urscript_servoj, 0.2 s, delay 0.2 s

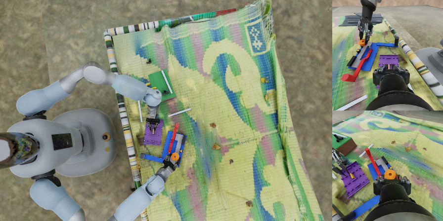R joints 34 36 -80 82 89 -37 -4, 648 -252 77, 47 29 -84, 52 -86 -1, 54. L joints -35 -72 94 -56 -65 -7 60, 541 -52 63, -21 -64 -74, -95 31 0, 17. Camera 634 -57 1429, 2 9 -100, 97 -22 0
servoj([0.5942, 0.6289, -1.4004, 1.4346, 1.5605, -0.6497, -0.0692]) # right
rq_move(122) # right
servoj([-0.6101, -1.2598, 1.6364, -0.9840, -1.1424, -0.1163, 1.0498]) # left
rq_move(213) # left

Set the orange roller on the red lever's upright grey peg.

servoj([0.6373, 0.6224, -1.4628, 1.5233, 1.5455, -0.6271, -0.0965]) # right
rq_move(152) # right
rq_move(210) # left
